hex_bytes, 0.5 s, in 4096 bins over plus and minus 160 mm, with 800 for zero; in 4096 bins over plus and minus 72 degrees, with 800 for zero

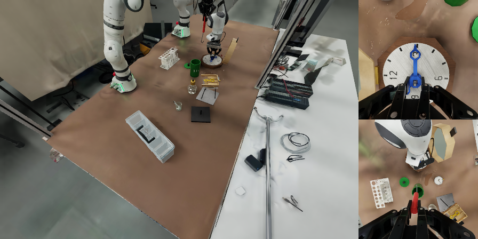R 175 422 1150, -1 100 1, 74 1 -67, 16. L 311 792 1290, 0 100 1, -94 0 33, 30. Camera 857, -1 82 57, 100 2 0

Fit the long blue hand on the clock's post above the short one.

800800800800800800FFF8088057FF7F97FC710FEE
